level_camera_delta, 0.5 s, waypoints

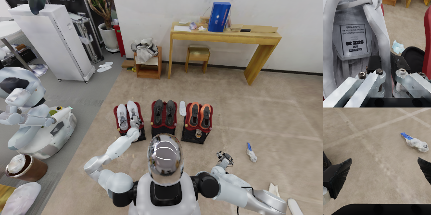R 590 1228 465, 58 47 66, 75 0 -66, 93. L -237 1137 807, -1 48 88, 99 -10 7, 13. Camera 1557, 0 77 64, 100 0 0

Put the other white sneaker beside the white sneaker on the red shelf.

R500500500500500500501 L495519518501500501487
